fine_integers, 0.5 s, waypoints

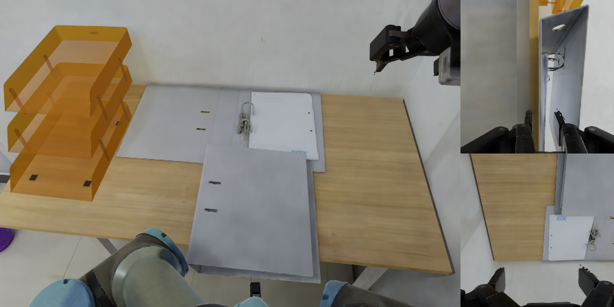R 383 -237 428, 48 -1 -88, 2 100 0, 87. L 128 -3 4, 100 8 0, 0 0 100, 28. Camera -88 0 774, 62 9 -78, 9 -99 -5
38263,-23707,42769,325,26376,-15,8715,12792,-309,378,11684,12723,12698,2774

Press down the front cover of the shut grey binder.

38263,-23707,42770,325,26376,-15,8716,17333,104,292,11675,12722,12717,2834
